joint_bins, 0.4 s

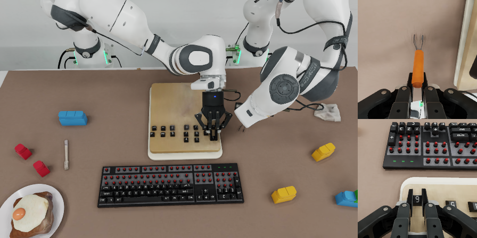R joints 9 47 53 -97 -99 119 107, 553 128 61, 73 1 -68, 2 -100 0, 16. L joints 31 30 -59 -103 17 92 -19, 482 260 102, -46 5 -89, -21 -98 5, 14. Camera 1059 -31 876, -58 4 -81, 4 100 2

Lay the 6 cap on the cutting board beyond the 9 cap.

129 129 127 128 127 128 129 17 125 130 132 128 127 129 126 0
